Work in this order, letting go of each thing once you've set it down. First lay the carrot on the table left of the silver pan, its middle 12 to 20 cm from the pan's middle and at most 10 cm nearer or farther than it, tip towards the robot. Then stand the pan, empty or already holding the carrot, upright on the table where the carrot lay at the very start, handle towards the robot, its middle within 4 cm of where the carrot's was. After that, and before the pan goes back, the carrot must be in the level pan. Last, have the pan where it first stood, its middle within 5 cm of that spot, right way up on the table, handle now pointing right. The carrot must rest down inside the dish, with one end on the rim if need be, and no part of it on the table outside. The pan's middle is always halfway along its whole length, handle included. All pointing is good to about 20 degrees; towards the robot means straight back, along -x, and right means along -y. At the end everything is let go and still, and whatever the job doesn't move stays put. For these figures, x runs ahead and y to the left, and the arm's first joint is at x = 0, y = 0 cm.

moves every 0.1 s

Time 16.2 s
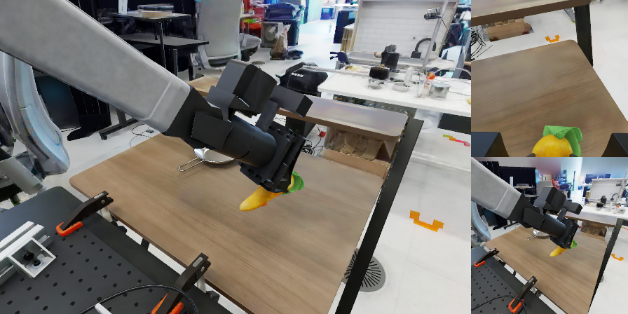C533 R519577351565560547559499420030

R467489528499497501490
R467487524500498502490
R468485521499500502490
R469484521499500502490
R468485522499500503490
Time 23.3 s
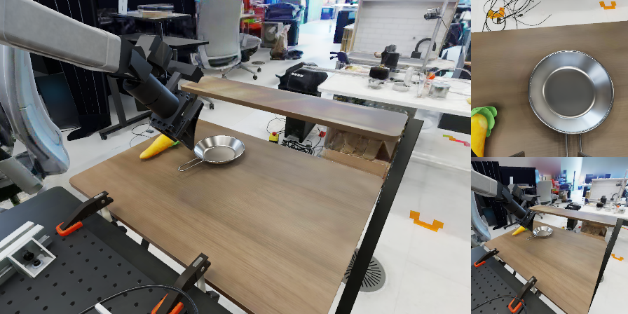C533 R468581394542578547575499434058

R507491480497497503500
R504492481497497502500
R503491482497497502500
R502491484497497502500
R502489486498497502500
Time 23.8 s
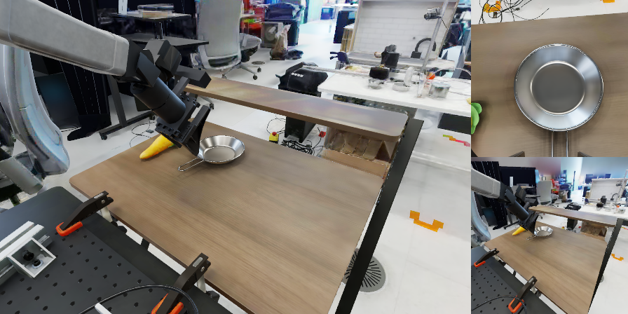C533 R471582390540580545575499434058

R502490486498497501500
R503491485498498501500
R502492485498498501500
R501491487
R500489490
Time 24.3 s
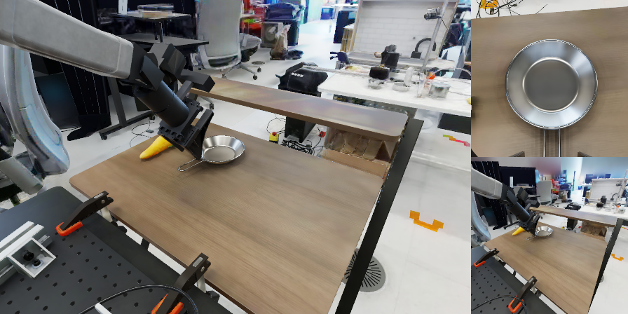C533 R472584388540581543574499433058

R499487492
R498487492
R498487492
R498487492
R499487494
R500489497
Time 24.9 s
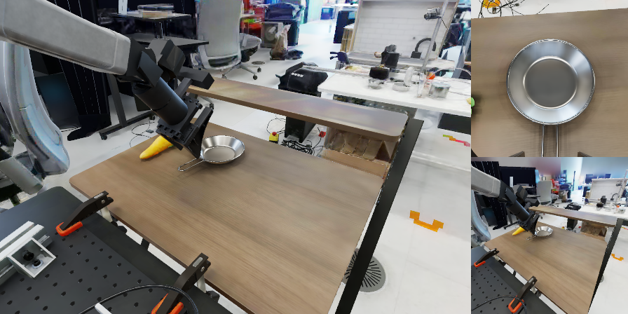C533 R472581387539581544576499435058

R500495497
R499502497
R498506496
R498506497
R499505498
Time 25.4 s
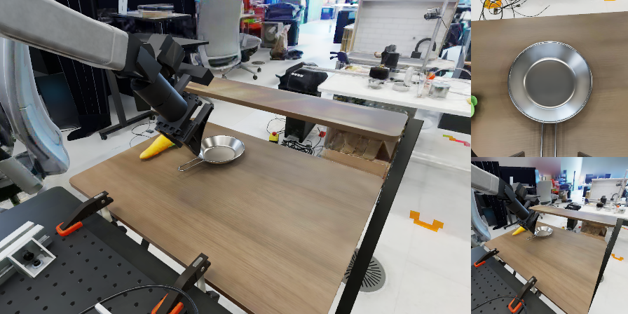C533 R472580386539581544576499435058

R500503500
R500502501
R500502501
R500502501
R500502501
hold
R500502501
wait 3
R503511504500500501489
R505518507499501501489
R506521508
R507524509
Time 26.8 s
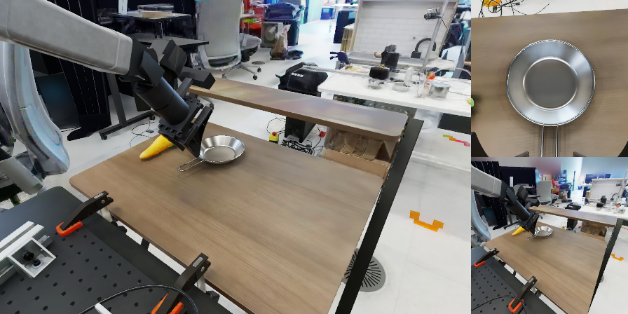C533 R472583387538582543576499435048

R506522508
R507518510500501501500
R508513511
R508511510
R506512506
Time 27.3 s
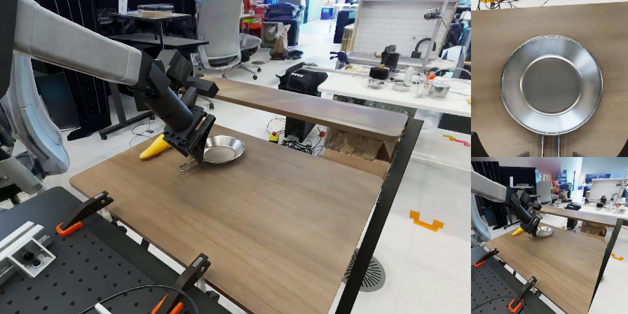C533 R473588389538582542576499435047

R505514506
R505514506
R505513507
R505510506
R504508505
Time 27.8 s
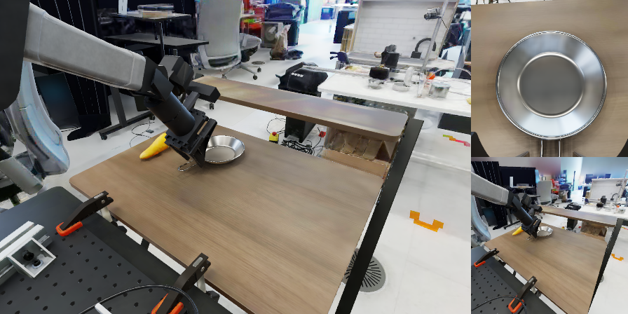C533 R474591389538583542576498435047

R504506505
R504505505
R504506505
R504505505
R504505505
R503503504
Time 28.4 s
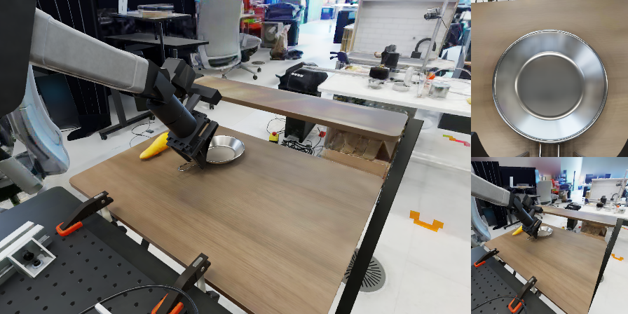C533 R475592390537583541576499435047

R502500504
R501498504
R501497504
R501498504
R500498503
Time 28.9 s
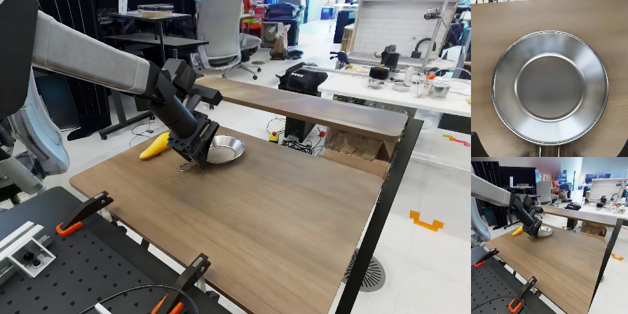C533 R475592390537583542576499434047

R500499502
hold
hold
hold
hold
hold
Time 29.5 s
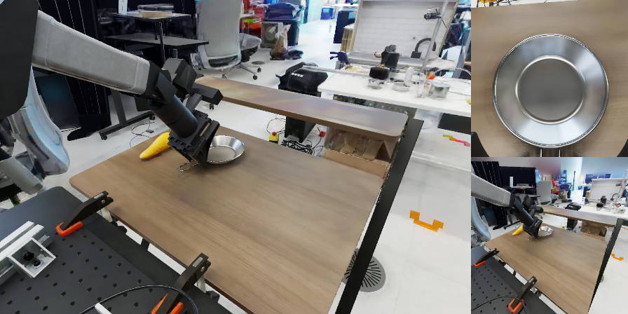C533 R475592391538582543575500434047

R499500500499500500461
R499500500499500500461
R499500500499500500475
R499501499499500501489
R499501498499500501489
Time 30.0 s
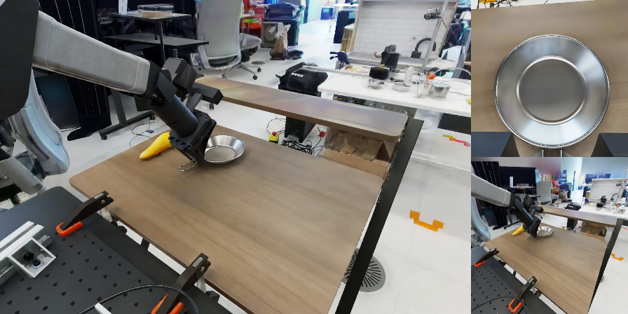C533 R475592391538582543575500434020

R499501498499500500489
R498493496
R498485495
R497478493
R497470492
R496466491
R496462491
R497463493
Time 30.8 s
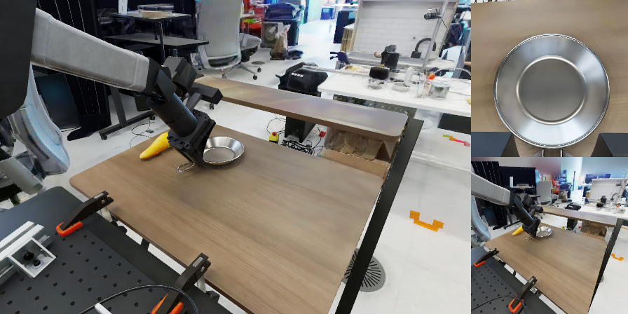C533 R474591389536584540575499434020

R499464497
R500466500503500499490
R500466501503500499490
R500466502504500498490
R501467503504500498490
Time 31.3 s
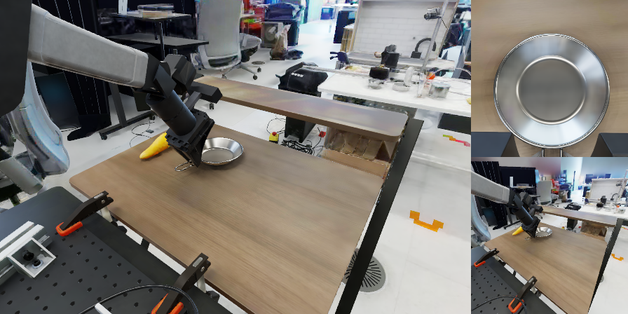C533 R474590388536585539575498434020

R502469504505500498490
R502474504504500498490
R501483503503500499490
R500495501
R500504499
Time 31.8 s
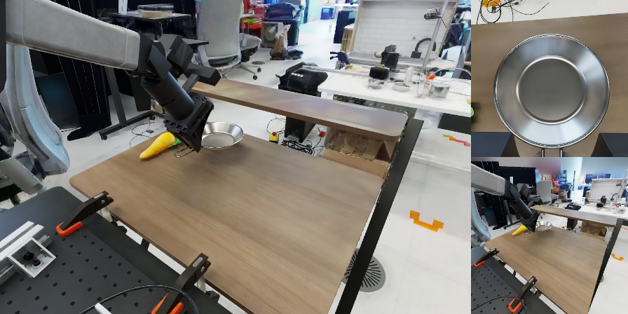C533 R474581389538582543575500434020

R499507498
R499507499
R500506499
R500506500
R500506500
R500506500
R500506500
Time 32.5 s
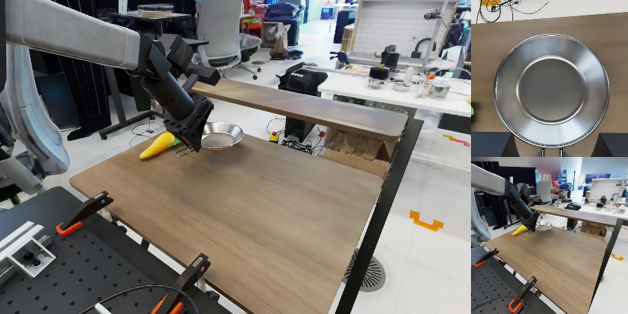C533 R474581389537582542575500434020

R500506499
R505506489
R511506480499499500490
R517506467
R524499460
R530484464505498497490
R533473472509496494490
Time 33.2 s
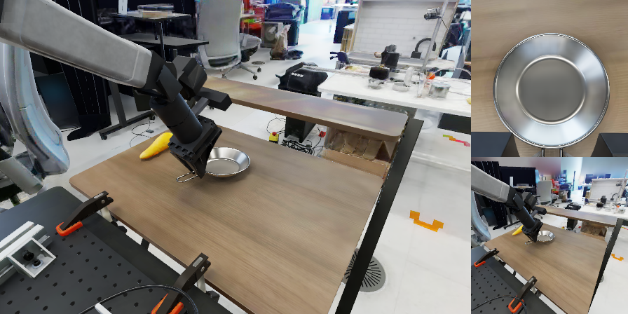C533 R479588373533588535574499433020

R531472476510495494490
R527477475508494494490
R525483473507494495490
R524487470505494495490
R525487468505494496490
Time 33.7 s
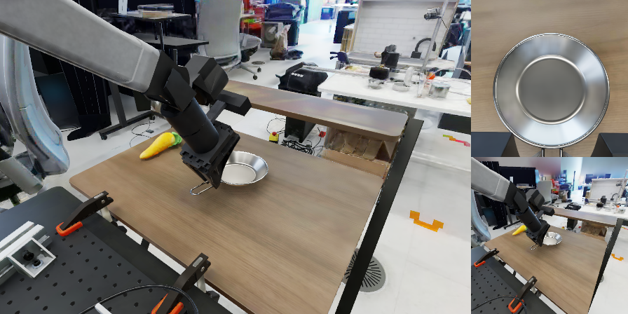C533 R488585359533586538575500434020

R526486468505494495490
R526484468506494495490
R525484468506494494490
R525485469506494494490
R524486468505494494490
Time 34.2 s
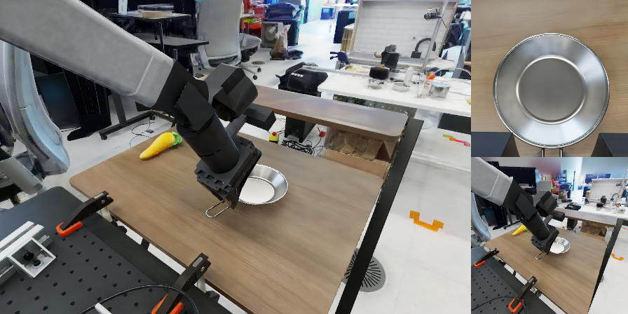C533 R497585343532586540575502434020

R524488468505494495490
R523490468504494495490
R516490479504494495490
R514496485504494494490
R511501490504494494490
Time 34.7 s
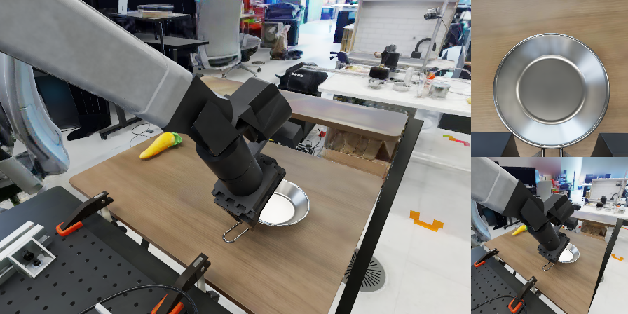C533 R504585332532585541576503435020

R511504491504494495490
R509502494503495495490
R510506496503497495490
R507510498502497496490
R504514500502497497490
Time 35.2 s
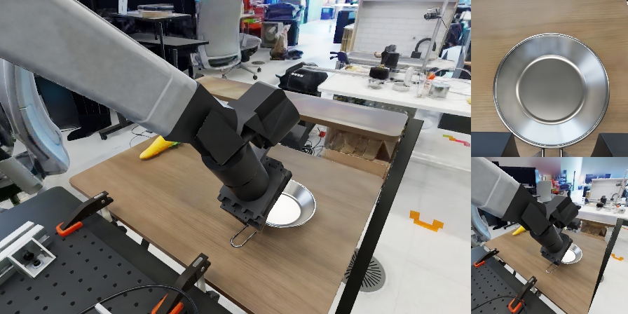C533 R507585331534583544578502437020

R502518498501497498490
R501521497
R500524496
R500525496
R500523496
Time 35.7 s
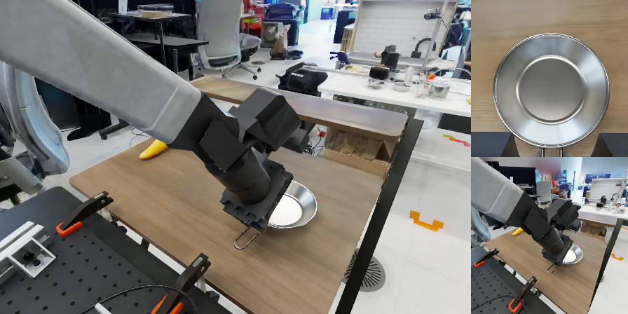C533 R508587331534583545578501438020

R499520496
R499516495
R499515495
R499514495
R498515495500498500529
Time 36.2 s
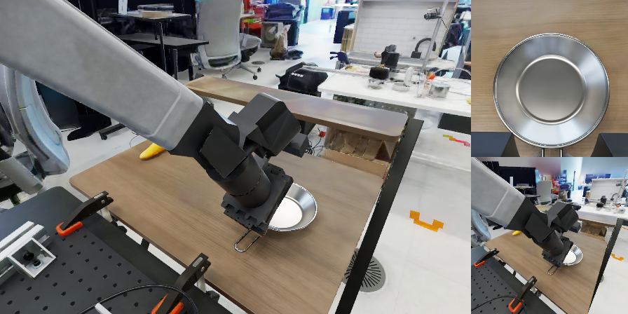C533 R508589331534582545578501438023

R498513496500498500529
R499509498500499500523
R499505499
R499502499
R498502499
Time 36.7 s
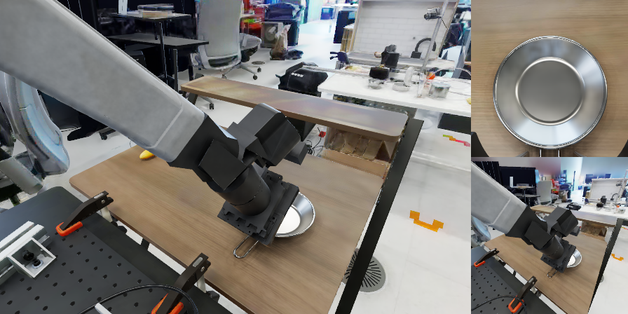C533 R508591331534582546579501439048

R498502498
R498502499
R498501499
R498501499
R498501499
R498501499
R499501499
R498501499
R498501499
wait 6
R497489497
R496477494
R493463493
R492448494
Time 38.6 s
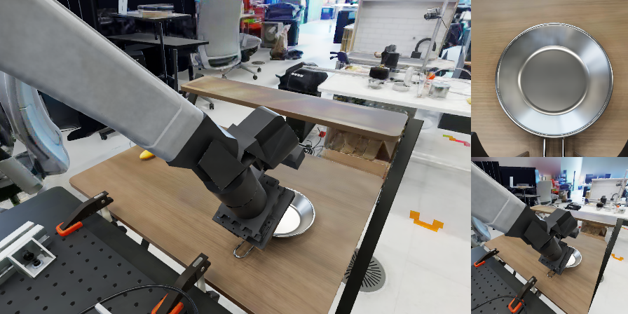C533 R505591328530585544579503439048

R489438505504499495500
R486436514505499494500
R479452525505499494506
R470468533504499496506
R465481537503500497507
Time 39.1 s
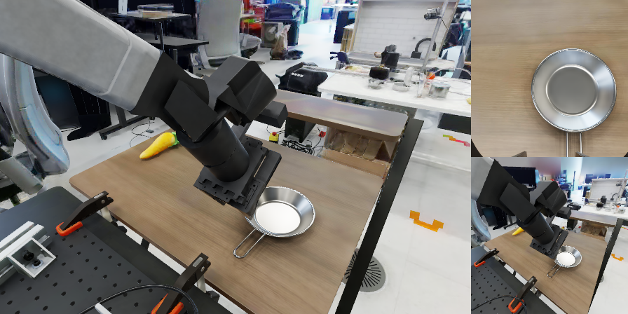C533 R498578335531582548581503442054

R469484536503501496500
R477479536505503494505
R483474538507504491500
R485472541508504490505
R485471543509504490500
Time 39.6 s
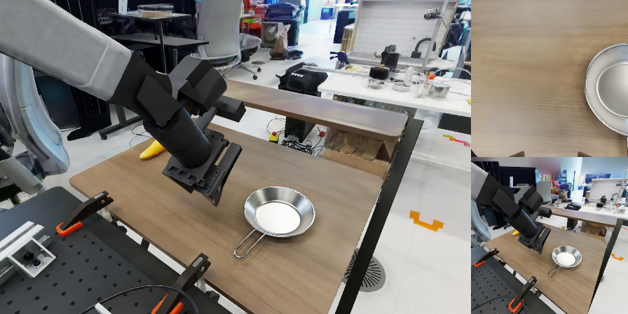C533 R483581347528584546583504444059

R485471545510504490505
R486472545510504490500
R486473546510504490505
R486474547510504491500
R486475549510504491505
